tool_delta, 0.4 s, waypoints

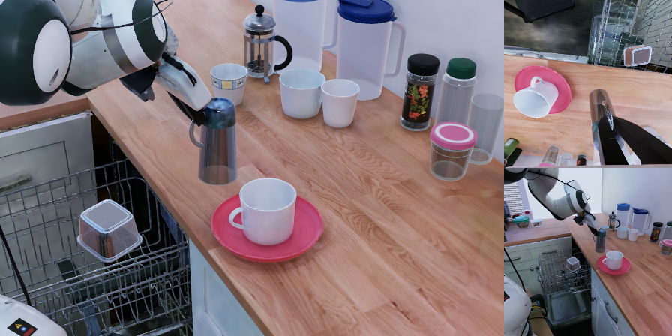R -101 651 1140, 36 90 24, -59 3 81, 9. Camera 798, 0 55 83, 100 0 0

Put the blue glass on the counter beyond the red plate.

R505500511500500500491
